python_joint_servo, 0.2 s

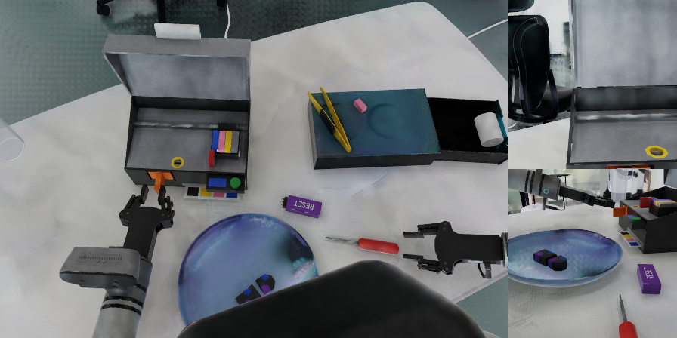R joints -14 82 -105 -37 136 90 -142, 157 -313 44, 44 77 -46, 87 -49 1, 36. L joints 17 -118 127 90 141 -6 -150, 395 97 84, 89 -36 -28, -38 -92 0, 27. Camera 101 10 725, 40 -14 -91, -34 -94 0
right.servo_j([-0.239, 1.426, -1.831, -0.654, 2.366, 1.570, -2.474])
right.gripper.move(0.036)
left.servo_j([0.301, -2.057, 2.218, 1.570, 2.459, -0.097, -2.620])
left.gripper.move(0.027)

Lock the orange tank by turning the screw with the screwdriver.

right.servo_j([-0.230, 1.451, -1.839, -0.666, 2.354, 1.536, -2.469])
left.gripper.move(0.028)
